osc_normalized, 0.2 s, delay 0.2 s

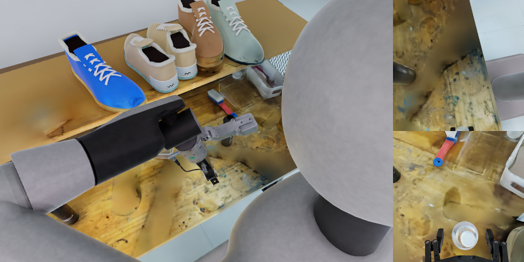R 340 -343 62, 60 33 -73, 45 -89 -3, 68. L 282 12 82, -6 -34 -94, -99 17 0, 21. Camera 15 208 724, 52 -28 -81, -48 -88 0

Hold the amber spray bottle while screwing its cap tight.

[-0.002, 0.002, 0.000, 0.001, 0.004, 0.001, 0.58, 0.000, 0.000, 0.000, 0.000, 0.000, 0.000, 1.00]
